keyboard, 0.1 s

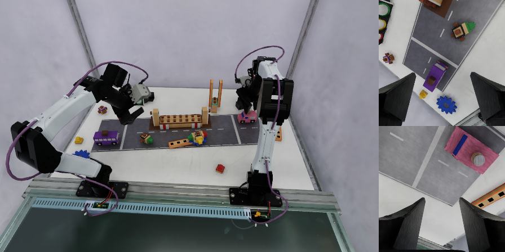R 284 680 833, -20 96 21, 85 5 53, 55. L -264 601 714, 28 80 53, 47 37 -80, 87. Camera 819, -1 69 73, 100 1 0

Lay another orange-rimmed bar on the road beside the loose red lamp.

R> d14 f3 e4 x1 L> a9 r3 w4 q3 l2 x1
